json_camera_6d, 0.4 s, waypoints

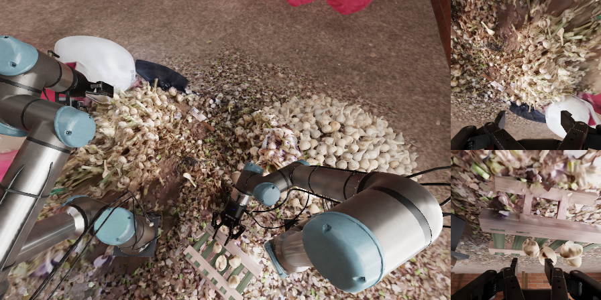R -19 349 866, -41 91 11, 88 42 -24, 47. L -423 -185 742, 0 0 100, -100 0 0, 87. Camera 1130, 0 -50 -87
{"right": {"position": [-0.019, 0.349, 0.866], "rotation": [0.260, -0.002, 0.966, 0.876, 0.421, -0.235], "gripper": 0.047}, "left": {"position": [-0.423, -0.185, 0.742], "rotation": [-0.004, 1.000, 0.001, -1.000, -0.004, 0.003], "gripper": 0.087}}

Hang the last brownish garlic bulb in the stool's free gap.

{"right": {"position": [-0.074, 0.239, 0.906], "rotation": [0.713, -0.068, 0.698, 0.670, 0.359, -0.650], "gripper": 0.055}, "left": {"position": [-0.423, -0.185, 0.742], "rotation": [-0.005, 1.000, 0.001, -1.000, -0.005, 0.003], "gripper": 0.087}}
